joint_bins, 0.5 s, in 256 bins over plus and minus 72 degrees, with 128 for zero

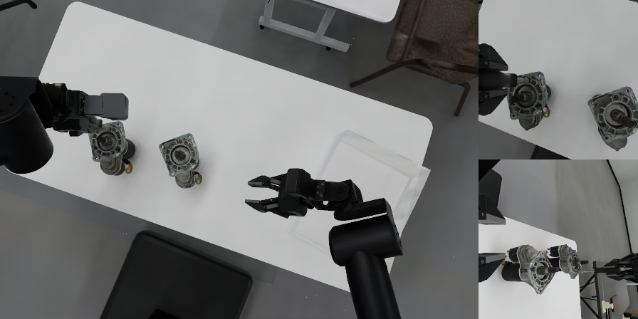R joints -69 -51 80 -84 -52 10 73, 452 -121 285, -26 82 -50, 96 21 -17, 34. L joints -115 50 -117 -106 46 69 -52, 472 283 301, 4 1 -100, -93 -36 -4, 23. Camera 430 -98 1156, 9 4 -99, 36 -93 0

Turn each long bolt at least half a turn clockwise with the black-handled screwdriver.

128 128 128 128 128 128 128 84 120 134 111 126 101 84 110 0
